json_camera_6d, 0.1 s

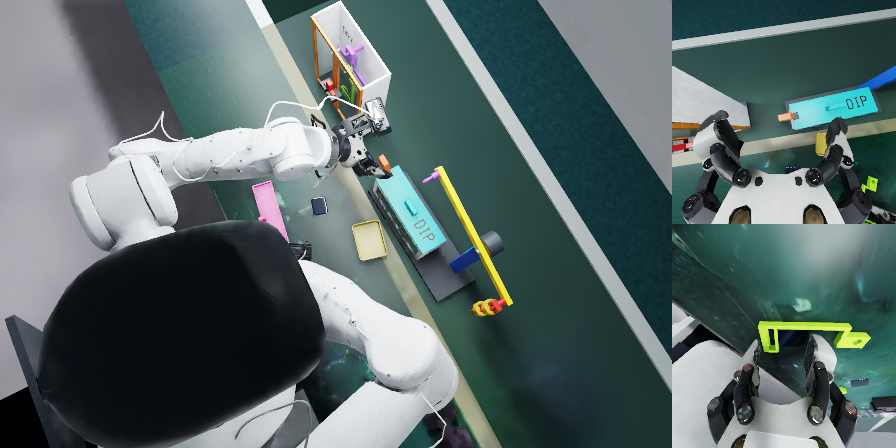R -79 185 1186, -3 24 97, 100 2 3, 62. L 97 -164 1075, 76 -11 64, 32 92 -22, 120. Camera 1213, 0 -23 -97
{"right": {"position": [-0.079, 0.185, 1.186], "rotation": [0.013, -0.970, 0.243, 0.999, 0.020, 0.026], "gripper": 0.062}, "left": {"position": [0.097, -0.164, 1.075], "rotation": [0.571, -0.370, -0.733, 0.318, 0.923, -0.218], "gripper": 0.120}}

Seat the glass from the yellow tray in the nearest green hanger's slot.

{"right": {"position": [-0.080, 0.185, 1.188], "rotation": [0.018, -0.970, 0.242, 0.999, 0.025, 0.025], "gripper": 0.062}, "left": {"position": [0.097, -0.164, 1.075], "rotation": [0.571, -0.370, -0.733, 0.318, 0.923, -0.218], "gripper": 0.120}}
